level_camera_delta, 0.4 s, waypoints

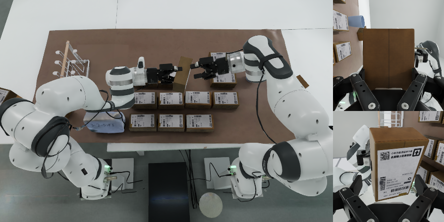R 109 837 527, -96 28 -5, 28 96 1, 88. L 61 859 531, 100 0 5, 0 -100 0, 79. Camera 1135, -1 93 37, 100 1 0

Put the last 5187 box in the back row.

R485517497501500500500 L500500500500500500460
